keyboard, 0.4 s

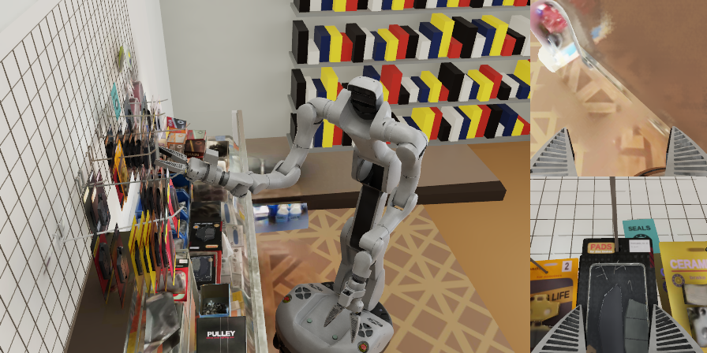R -388 906 1457, -89 -45 -8, -9 1 100, 80. L 307 1627 1230, -29 87 -40, -78 2 62, 119. Base. Camera 1446, 0 56 83, 100 0 0

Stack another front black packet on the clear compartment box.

R> d58 r8 w3 i1 q1 l5 x7
